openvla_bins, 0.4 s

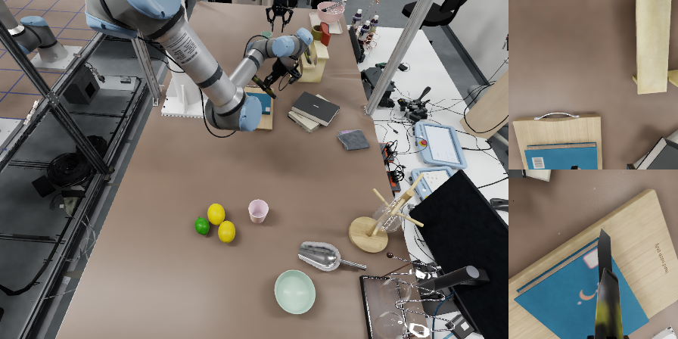R 57 -414 1322, -50 46 73, -53 50 -68, 28. L 120 -725 1360, -8 81 58, 99 12 -3, 47. Camera 997, 3 -57 -82

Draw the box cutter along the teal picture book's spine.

117 155 115 168 95 112 0 128 128 128 128 128 128 135
